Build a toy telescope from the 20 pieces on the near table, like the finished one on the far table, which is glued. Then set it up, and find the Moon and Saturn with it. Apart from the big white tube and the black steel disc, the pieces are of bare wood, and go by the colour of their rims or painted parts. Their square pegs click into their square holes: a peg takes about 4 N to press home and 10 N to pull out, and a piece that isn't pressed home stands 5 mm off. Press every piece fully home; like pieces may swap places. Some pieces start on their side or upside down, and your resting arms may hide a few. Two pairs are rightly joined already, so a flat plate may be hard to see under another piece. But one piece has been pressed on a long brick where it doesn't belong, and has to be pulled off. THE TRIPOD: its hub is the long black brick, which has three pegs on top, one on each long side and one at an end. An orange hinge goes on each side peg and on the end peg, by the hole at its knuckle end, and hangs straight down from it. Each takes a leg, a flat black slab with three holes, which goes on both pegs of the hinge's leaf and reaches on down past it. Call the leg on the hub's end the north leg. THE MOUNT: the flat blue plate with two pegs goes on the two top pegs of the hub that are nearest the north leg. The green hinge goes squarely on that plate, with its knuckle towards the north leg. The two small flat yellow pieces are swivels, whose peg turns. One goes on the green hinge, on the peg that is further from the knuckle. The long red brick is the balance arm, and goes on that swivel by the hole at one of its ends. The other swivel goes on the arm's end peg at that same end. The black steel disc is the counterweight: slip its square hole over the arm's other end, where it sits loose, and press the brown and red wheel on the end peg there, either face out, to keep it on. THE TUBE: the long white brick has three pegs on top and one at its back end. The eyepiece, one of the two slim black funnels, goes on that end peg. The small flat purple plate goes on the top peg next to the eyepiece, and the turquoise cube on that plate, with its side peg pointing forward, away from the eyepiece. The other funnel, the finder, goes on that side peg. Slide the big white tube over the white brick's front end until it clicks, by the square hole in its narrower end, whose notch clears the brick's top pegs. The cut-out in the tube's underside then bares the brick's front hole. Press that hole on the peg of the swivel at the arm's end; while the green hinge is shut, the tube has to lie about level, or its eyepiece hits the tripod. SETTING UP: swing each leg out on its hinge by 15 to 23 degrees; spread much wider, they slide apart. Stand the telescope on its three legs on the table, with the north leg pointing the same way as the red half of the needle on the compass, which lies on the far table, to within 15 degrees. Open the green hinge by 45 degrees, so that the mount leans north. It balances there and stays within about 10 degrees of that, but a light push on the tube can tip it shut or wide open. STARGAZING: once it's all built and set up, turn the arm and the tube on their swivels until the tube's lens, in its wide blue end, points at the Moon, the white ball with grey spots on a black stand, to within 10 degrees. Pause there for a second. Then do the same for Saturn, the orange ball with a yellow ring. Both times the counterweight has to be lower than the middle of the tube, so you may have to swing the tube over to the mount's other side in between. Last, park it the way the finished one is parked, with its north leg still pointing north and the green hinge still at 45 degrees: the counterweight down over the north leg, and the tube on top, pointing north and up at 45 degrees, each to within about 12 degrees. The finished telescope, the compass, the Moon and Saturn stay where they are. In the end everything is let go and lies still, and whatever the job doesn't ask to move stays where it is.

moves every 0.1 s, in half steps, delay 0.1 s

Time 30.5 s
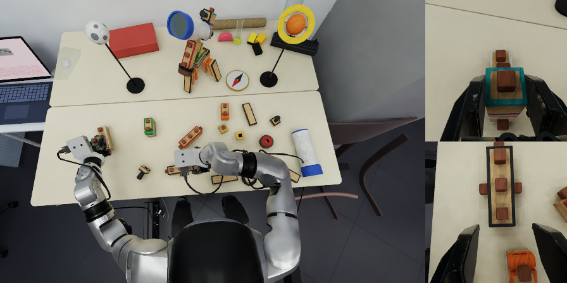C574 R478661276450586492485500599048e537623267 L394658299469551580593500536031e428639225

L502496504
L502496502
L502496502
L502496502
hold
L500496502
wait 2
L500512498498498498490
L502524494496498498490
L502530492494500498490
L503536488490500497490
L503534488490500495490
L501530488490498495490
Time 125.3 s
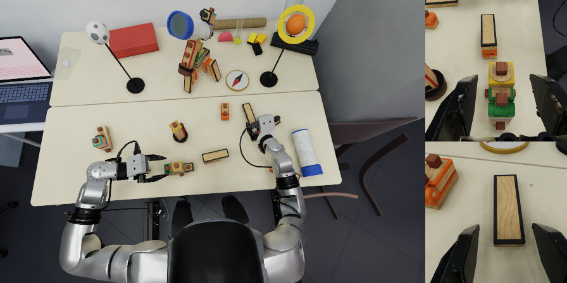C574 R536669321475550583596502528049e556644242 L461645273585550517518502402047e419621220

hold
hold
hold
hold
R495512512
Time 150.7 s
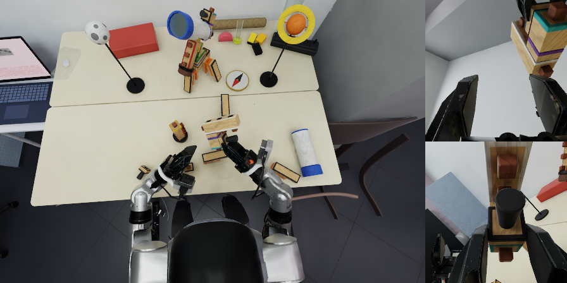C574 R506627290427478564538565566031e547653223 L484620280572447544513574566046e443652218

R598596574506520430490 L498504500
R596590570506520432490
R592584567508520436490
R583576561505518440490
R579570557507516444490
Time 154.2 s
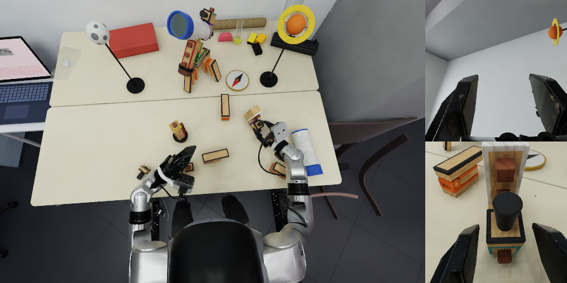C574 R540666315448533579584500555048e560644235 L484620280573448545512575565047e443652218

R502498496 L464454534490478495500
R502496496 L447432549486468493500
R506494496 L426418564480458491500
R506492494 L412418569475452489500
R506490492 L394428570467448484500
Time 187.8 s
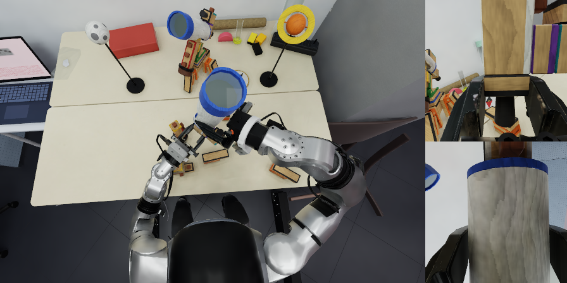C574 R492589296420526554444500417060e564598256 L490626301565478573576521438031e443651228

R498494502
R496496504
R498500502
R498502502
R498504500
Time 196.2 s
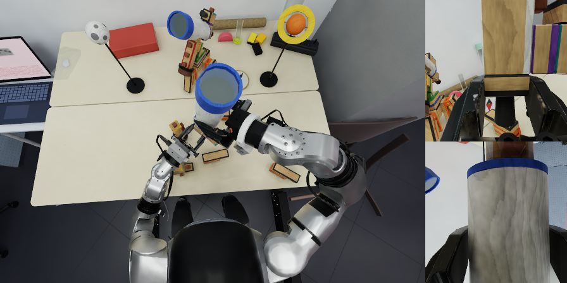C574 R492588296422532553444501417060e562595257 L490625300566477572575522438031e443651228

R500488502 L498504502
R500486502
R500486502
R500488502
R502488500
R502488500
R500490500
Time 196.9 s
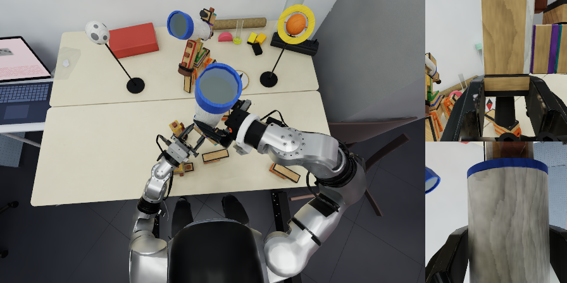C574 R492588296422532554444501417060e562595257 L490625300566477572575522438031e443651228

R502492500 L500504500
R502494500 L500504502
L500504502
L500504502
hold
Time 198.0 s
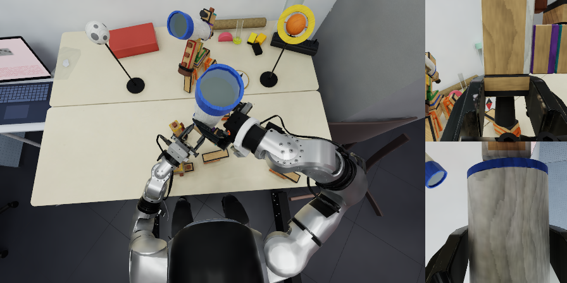C574 R492587296425529560438501422060e562595256 L490625300566477572575522438031e443651228

R504514500498502498490
R505508512498518500490
R501508512496516502490
R494510500498498500490
R490510493502486498490
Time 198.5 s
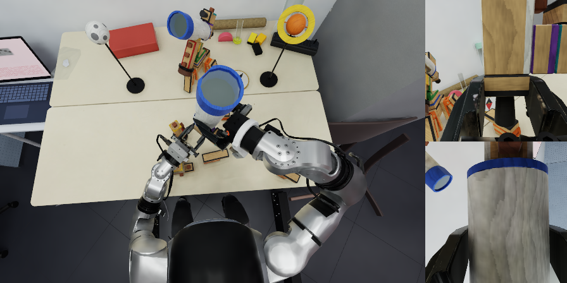C574 R492588296427529562435500424060e562596257 L490625300566477572575522438031e444651228

R494512498502490498490
R500512500498498498490
R500510500
R500510500
R500510500
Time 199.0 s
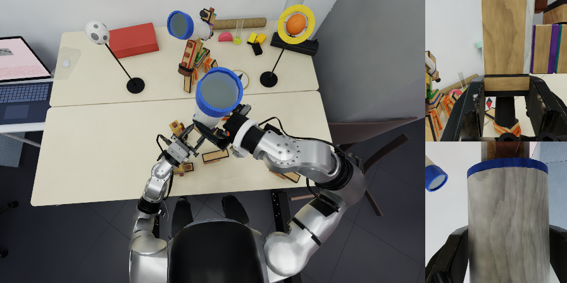C574 R492589296425528560437501422060e563596256 L490625301566478572575522438031e444651228

R500510500
R500510500
R500508500
R500508502
R500508500
R500508500
R500506500
R498506500 L500496498
R498504500
L500496500
L500496500
L500496500
R500496498 L500496500
R502488498 L500496500
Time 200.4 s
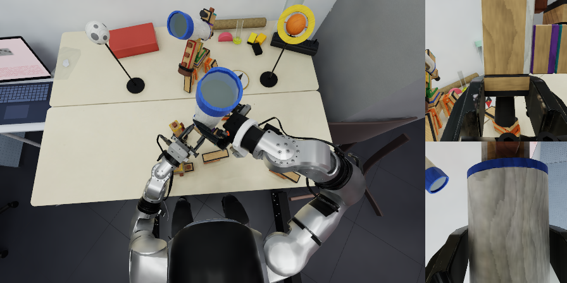C574 R492589296426529560437500422060e563596257 L490626300566478572575522438031e443651228

R504480496 L500496500
R504472496
R504472502504494504490 L498510502
R502480506506488504490 L496514504494498502490
R502482504506490504490 L498516504494498502490
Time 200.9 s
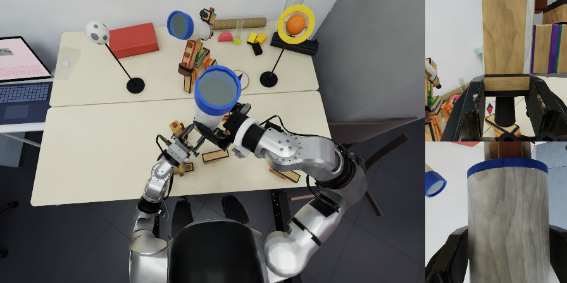C574 R492589296424533557440499420060e562595257 L490623300565475571576523439031e444651229

R502480500508494504490 L500514502494500502490
R502478498508498504490 L500510500
R502478498508498504490 L500508500
R502476496508500504490 L500506500
R500474496508500506490 L502504500
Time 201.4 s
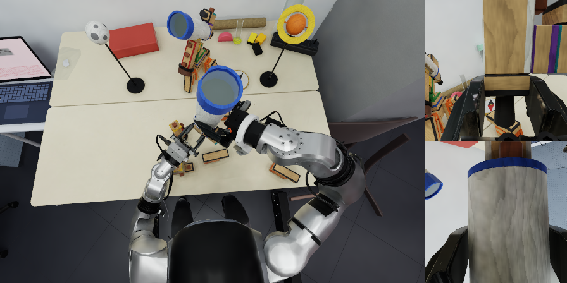C574 R492590296423534554443500418060e562596257 L490624301565476572576522439031e444651228

R500474498506500506490 L500504500
R500476498506500506490 L500504500
R500478500506500506490 L500506500
R500482500504500506490 L500508500
R500484500504500504490 L502508500
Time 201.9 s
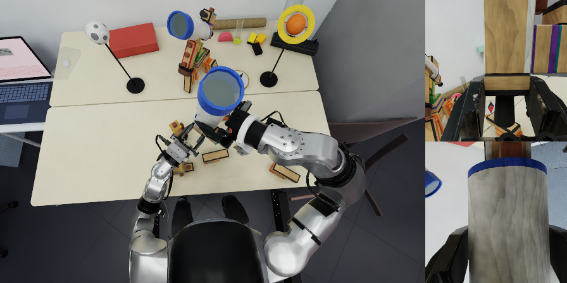C574 R492590296422533554443500418060e562595257 L490623300565475572576522439031e444651228

R500486500 L502508500
R500488502 L502510500
R500490502 L502512500
R500492502 L502514502
R500494502 L502514502
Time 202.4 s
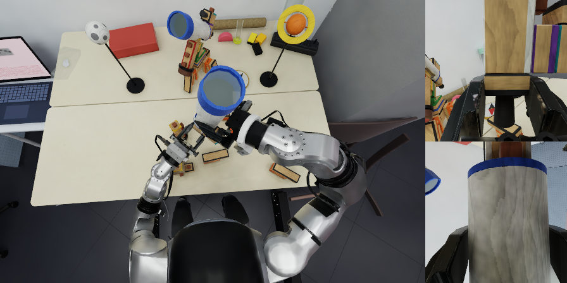C574 R492589296422532553444501417060e562595257 L490622300565474572576523440031e444651229

R500496502 L502516502
R500496502 L502516502494502504490
L502516500494502504490
L504518500494502504490
L504520500494500504490
L504520500494500504490
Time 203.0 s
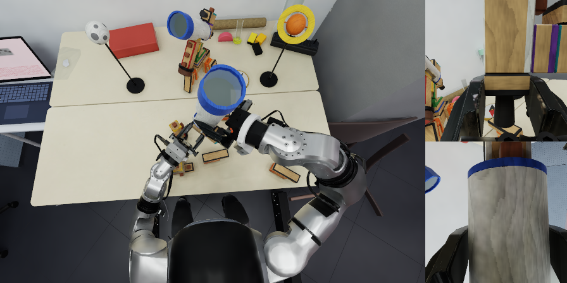C574 R492588296422532554444501417060e562595257 L490622300565473572576523440031e443651229

R500500500502492498490 L504518500494500504490
R498500498504480496490 L502518500494500504490
R498502496504472494490 L504520500494502504490
R500508496504470492490 L506524500494504506490
R500508496500482492490 L504522502494502504490
R500508498496492492490 L502520504494500504490
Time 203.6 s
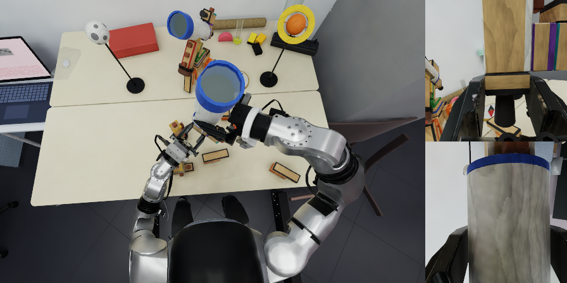C574 R491585295414529543457504410060e561595257 L490622300565473571576522439032e444651229

R504512494496492492490 L502520502494500504490
R510518495498488494490 L502522502494500506490
R504520500496500496490 L502522502492500506490
R500520508492516496490 L502524502492500506490
R498518506492516496490 L500522502492500506490
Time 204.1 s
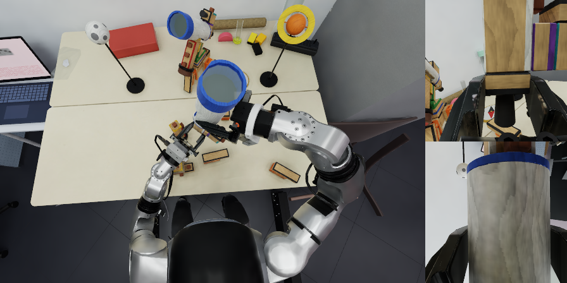C574 R492584296413528541459506409060e561595258 L490623300566475571575522438032e444651229

R497532490490498491490
R499560486487486483490 L498478500510498497490
R501558490487488483490 L500480500508498496490
R504556502487498485490 L500486500506498498490
R504556508485504485490 L500494500
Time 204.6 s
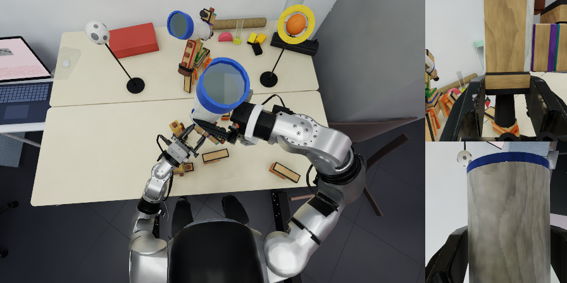C574 R491581294412523541460508409060e561595257 L490626300566478572575521437032e443651228

R504556508485504485490 L502496500
R504554504483502485490
R502554502483500485490
R502554502483500485490
R500554500485500485490
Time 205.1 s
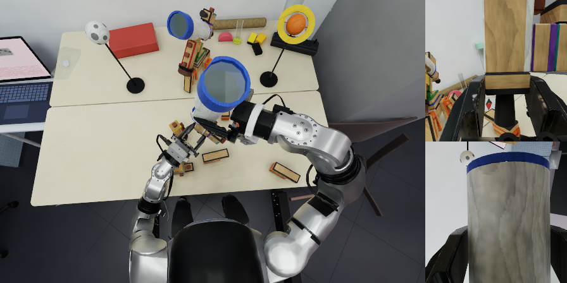C574 R491582295413524542458508410060e561595257 L490625300566477572575521438032e444651228

R500544500487498489490
R500530498490498493490
R500514500
R500506500
hold
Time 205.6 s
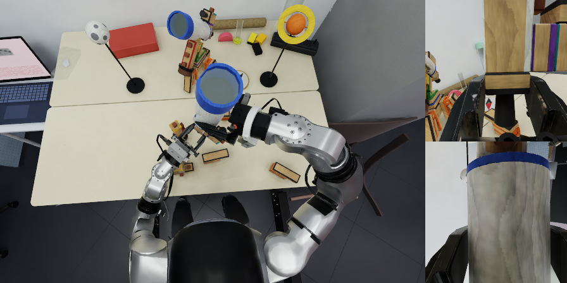C574 R491587295414531541459505409060e561596258 L490625300566477572575521438032e444651228

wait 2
R502494500
R504486498
R504478498
R504472496
R506484502500508504490
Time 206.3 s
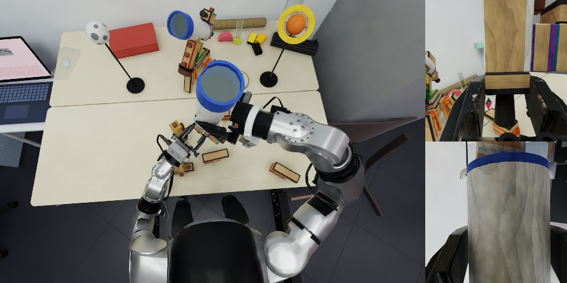C574 R492586295414532540459504409060e561595258 L490625300566477572575521438032e444651228

R506498508496514506490
R506502508498512506490
R504498506497512510490
R505500510497516510490
R504498506497514510490
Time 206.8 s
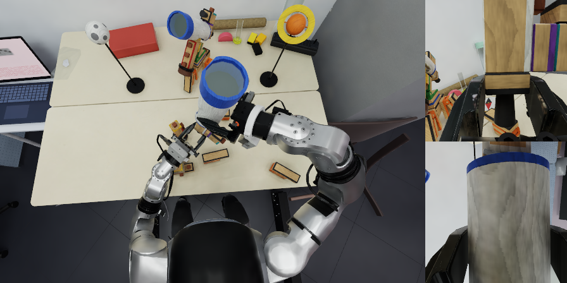C574 R493586297417531546451499413060e561595257 L490625300566477572575521438032e444651228

R502494502502508506490
R502492500
R502492500
R502492500
R502492500
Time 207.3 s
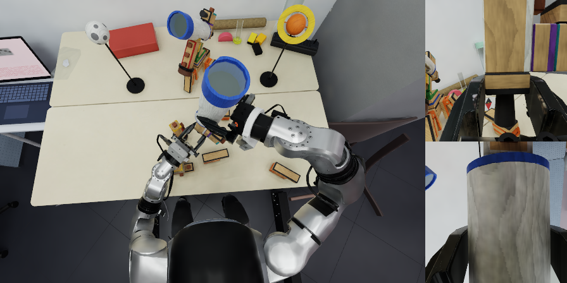C574 R493587297418529550448497415060e562596257 L490625300566477572575521438032e444651228

R502494500
hold
hold
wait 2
R502508502494514502490
R504514506490528503490
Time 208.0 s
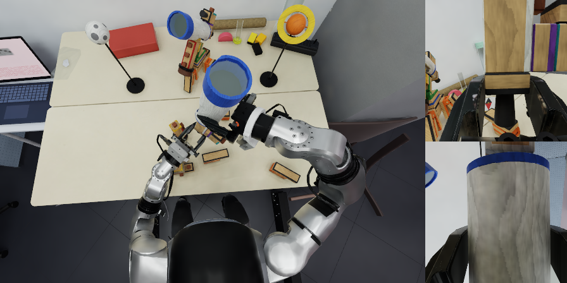C574 R494586298419528551446498416060e562596257 L490625300566477572575521438032e444651228

R500516500490522503490
R496518496492512502490
R500514502498498500490
R504512508500492498490
R500512508498502498490
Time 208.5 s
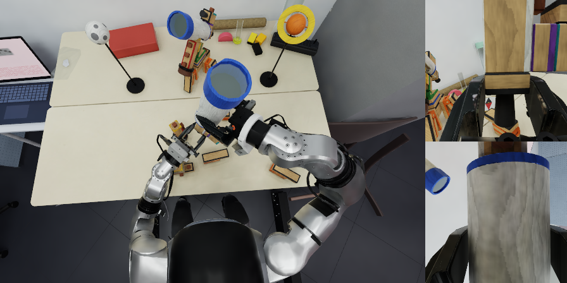C574 R493588297423528558439493421060e563597256 L490625300565478572576521438032e444651228

R496512508496518498490
R496514500496508498490
R500516494498492498490 L500498496
R502516498498490496490 L500496496
R498514502498498496490 L500494498
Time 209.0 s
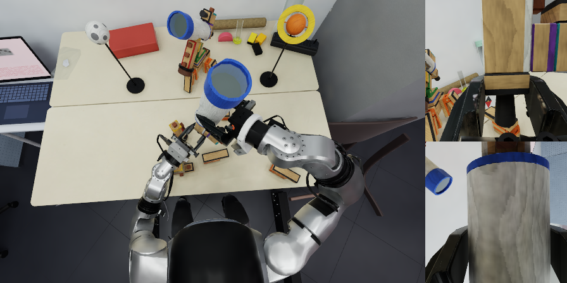C574 R494588298424527559437492423060e563597257 L490626300566479572575521438031e444651228

R496514504 L500494500
R498514502 L500494498
R498512502 L500494498
R498512500 L500494498
R498514500
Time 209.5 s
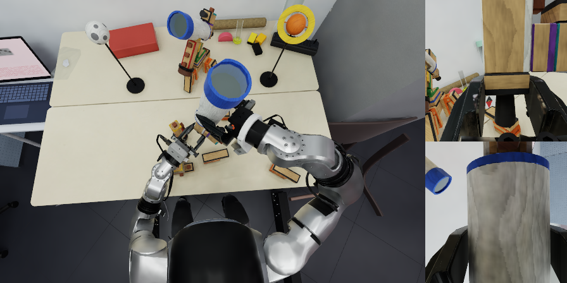C574 R494588298424527560437493423060e563598257 L490626301565478573576521438031e443651228

R498514500
R498512500
R498510500 L502496498
R500508500 L502496498
R500506500 L502496498
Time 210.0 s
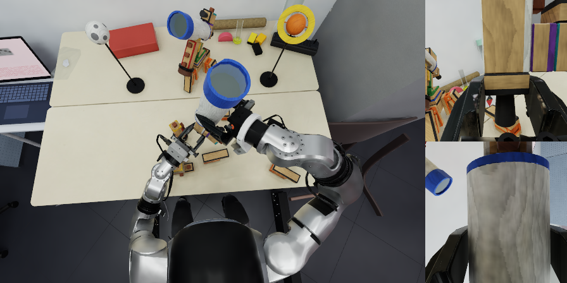C574 R493589299425527560436493423060e563598257 L490626301565479573576521439031e443651228

R500504500 L502494498
L502496498
L502496498
L502496498
R502496500 L502496498
R502488498
R504482498
R506476500
R504484502504490500490 L500504502
R500492504506478500490 L498506504
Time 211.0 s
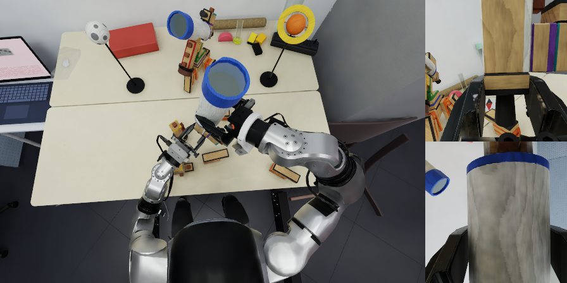C574 R493587297424530557439493421060e562596257 L490625300566477572575522438031e444651228

R498496506510470499490 L498508504
R496498506510468499490 L498508504
R500496506508480500490 L498506504
R502494506506492500490 L498506502
R504482506508500504490 L498508502
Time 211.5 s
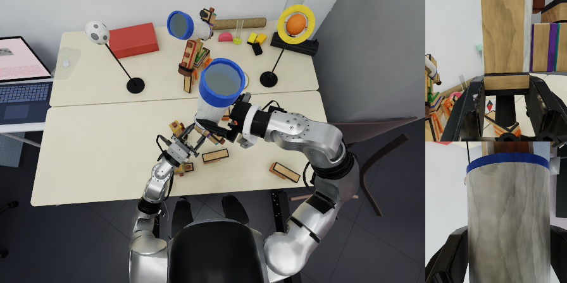C574 R492590297414531540456495410060e561597258 L490624300565476572576522439031e444651228

R504480506508504504490 L498510502
R506480506508504504490 L498510502
R504480504508504504490 L498508502
R504480504508504504490 L498508502
R504480504506504504490 L498508502
R504482504506504504490 L500508502
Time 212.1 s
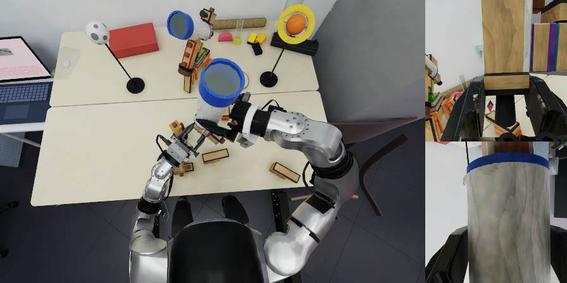C574 R492590297414531540457496410060e561598258 L490624300565476572576522439031e444651228

R504484504506502504490 L500508502
R500488500 L500506502
R498494500
R498494500
hold
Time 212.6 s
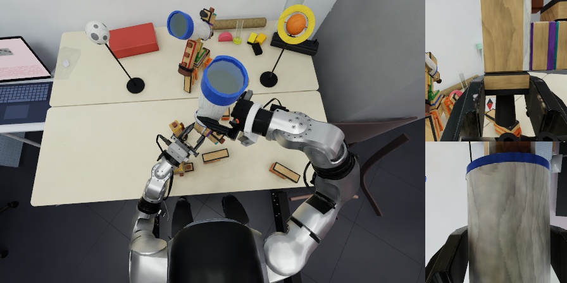C574 R493587298414528543455498411060e561597258 L490625300566477572576522438031e444651228

R498510494
R498512494494498496490
R498510496
R498508496
R498504500
